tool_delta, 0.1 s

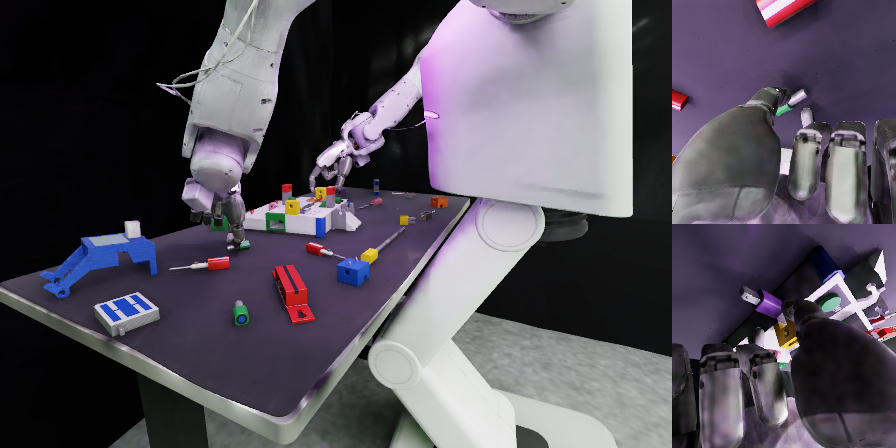R -31 177 1028, -11 96 -25, 95 3 -31, 34, tips -40 -73 200, -37 -114 198, -18 -75 99, 1 -78 90, 19 -87 80. L -213 221 680, 0 100 0, -60 0 80, 24, tips -42 80 196, -42 113 197, -17 75 101, 3 76 93, 21 82 84. Camera 243, 0 26 97, 100 0 0

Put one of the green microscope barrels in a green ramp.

R500500500500500500503t500499500i500501500 L500500504500500500499t500500500i500500500
